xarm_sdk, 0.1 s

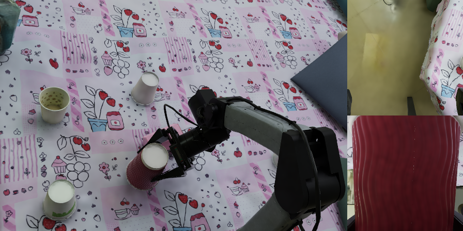R 281 -162 111, 11 81 -58, -99 4 -12, 70. L 269 277 322, 46 1 -89, 3 -100 0, 98. Camera 76 199 846, 32 -53 -79, -50 -80 33
right.set_servo_cartesian([280.9, -162.2, 111.4, -168.0, 53.4, -82.6])
right.set_gripper_position(610)
left.set_servo_cartesian([268.9, 277.3, 321.8, 179.8, -27.6, 1.7])
left.set_gripper_position(850)

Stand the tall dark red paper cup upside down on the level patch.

right.set_servo_cartesian([282.6, -157.6, 103.3, -173.8, 57.5, -89.0])
right.set_gripper_position(596)
left.set_servo_cartesian([269.0, 277.3, 321.9, 179.8, -27.7, 1.7])
